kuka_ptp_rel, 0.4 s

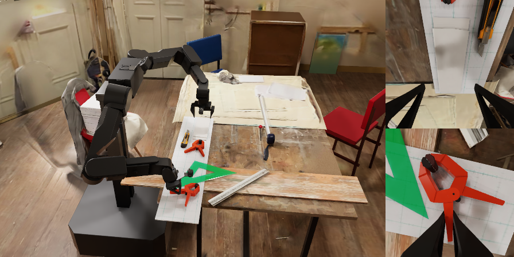R joints 10 59 15 -111 -54 -15 61, 308 -379 45, 31 6 -95, 20 -98 1, 13. L joints 76 -48 -102 100 62 -34 -66, 373 218 103, 0 0 -100, -100 2 0, 97. Camera 502 -1548 1223, -9 82 -56, 99 11 0

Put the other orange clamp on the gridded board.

R: PTP_REL {A1 0.20, A2 -0.08, A3 0.02, A4 0.33, A5 0.10, A6 0.28, A7 -0.37}
R: GRIP(0.0)
L: GRIP(98.1)
